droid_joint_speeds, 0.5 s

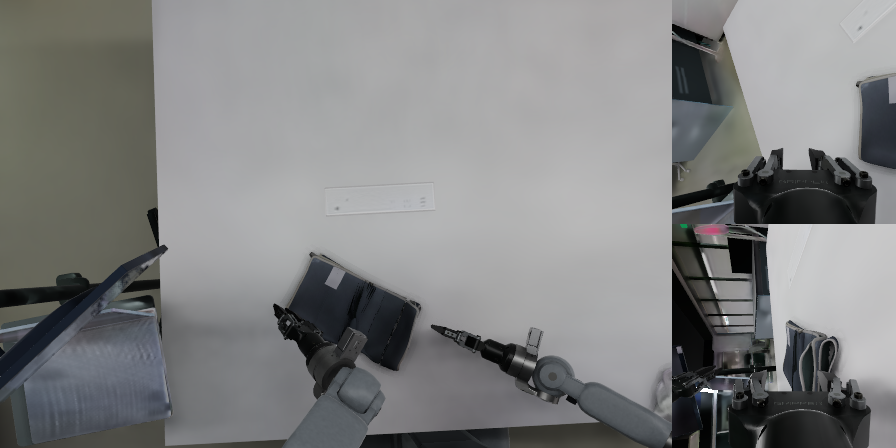R joints -49 42 -41 101 121 -7 -14, 361 49 84, 42 88 -21, -10 -18 -98, 64. L joints -77 -55 147 -129 -125 23 -50, 438 403 238, 50 47 -73, -36 -65 -67, 33. Camera 521 280 1484, 8 0 -100, -6 -100 0

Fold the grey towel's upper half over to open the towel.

[-0.02, -0.17, 0.11, 0.27, 0.11, -0.02, 0.31, 0.36, 0.00, 0.00, 0.00, 0.00, 0.00, 0.00, 0.00, 0.67]
